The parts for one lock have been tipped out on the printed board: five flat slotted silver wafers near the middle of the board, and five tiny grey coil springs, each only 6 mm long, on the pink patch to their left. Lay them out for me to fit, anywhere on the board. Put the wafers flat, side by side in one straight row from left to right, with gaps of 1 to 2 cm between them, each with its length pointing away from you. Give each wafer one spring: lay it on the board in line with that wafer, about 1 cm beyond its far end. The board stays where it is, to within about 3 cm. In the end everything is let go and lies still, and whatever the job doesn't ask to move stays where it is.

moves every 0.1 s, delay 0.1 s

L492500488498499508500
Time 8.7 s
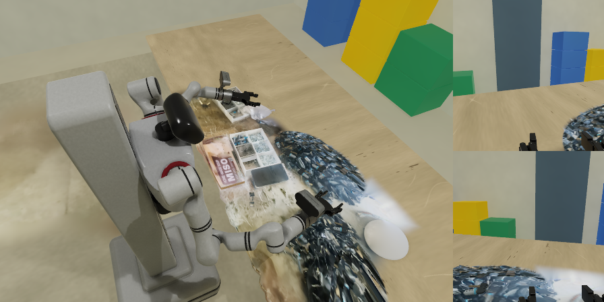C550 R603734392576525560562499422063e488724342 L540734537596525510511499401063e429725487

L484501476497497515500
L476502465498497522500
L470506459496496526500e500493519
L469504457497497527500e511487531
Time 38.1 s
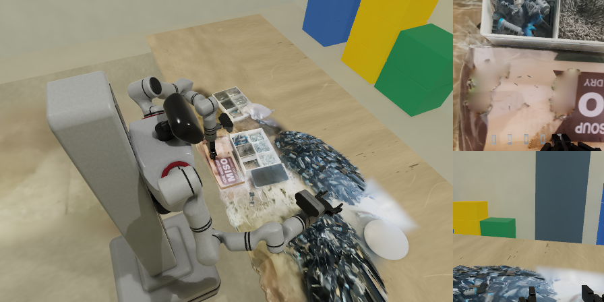C550 R603734392576525560562499422063e488724342 L482774472500600499538499408005e449704512

L500498501500501500510
L500493500500501500506
L500489501
L506490504500488500494
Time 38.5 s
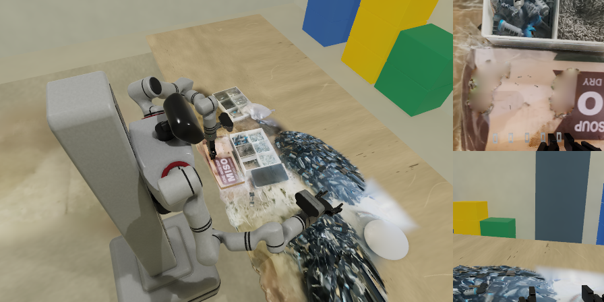C550 R603734392576525560562499422063e488724342 L481772472500600499537500407014e450703512

L512494509501475500494
L517497514501464500500
L520498515500458500500e502499499
L521499516500456500500e503499499
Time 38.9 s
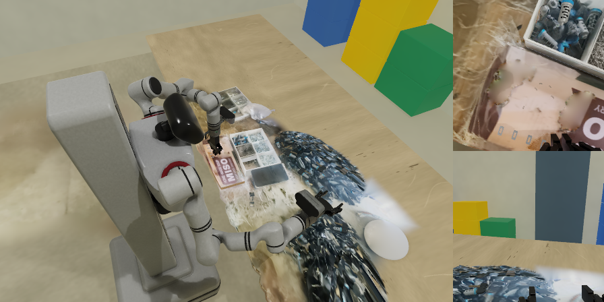C550 R603734392576525560562499422063e488724342 L487770477500600500572500430007e452703511

L522498516500456499500
L517499513500465499500
L512500509499475500500
L506500503499488500500
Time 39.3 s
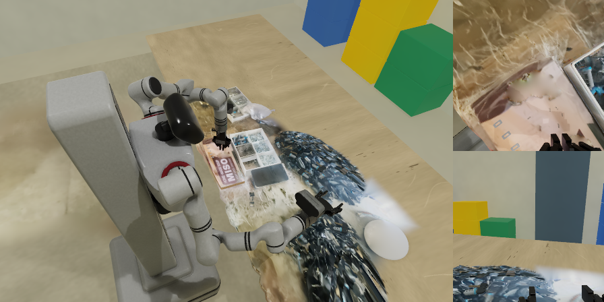C550 R603734392576525560562499422063e488724342 L494769483500600500598500480007e453703510

L502500500500497500500e502497502
Le501496502
hold
hold
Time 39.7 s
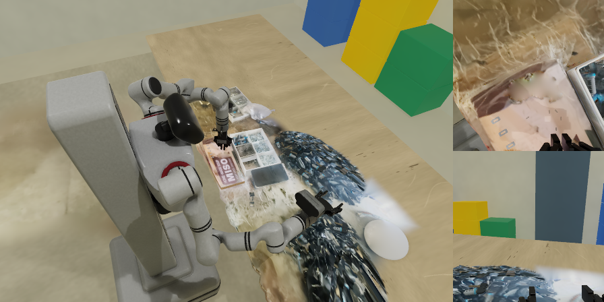C550 R603734392576525560562499422063e488724342 L495769483500600500599500486007e453703510

hold
L501504502500499500500
L501508504500498500500
L500510504
L499509502
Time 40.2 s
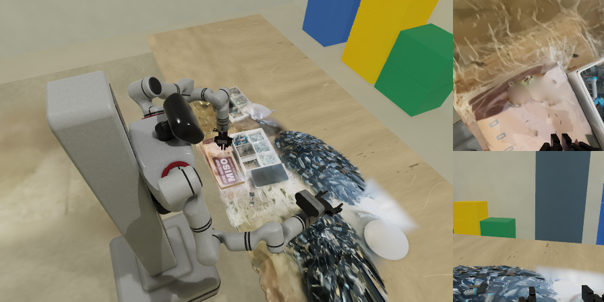C550 R603734392576525560562499422063e488724342 L496771485500600500599500488007e453703510

L499508500
L499508500
L499506499500500500495
L499503499500500500495
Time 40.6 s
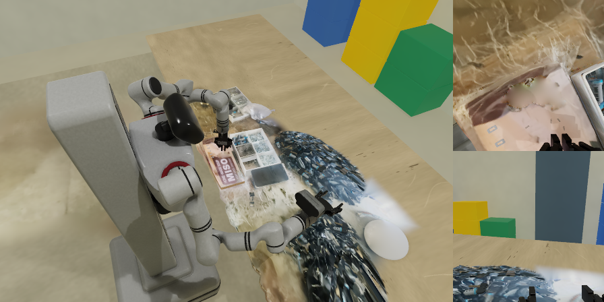C550 R603734392576525560562499422063e488724342 L495774485500600500599500488005e452704510

hold
hold
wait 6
L500495499
L500490499
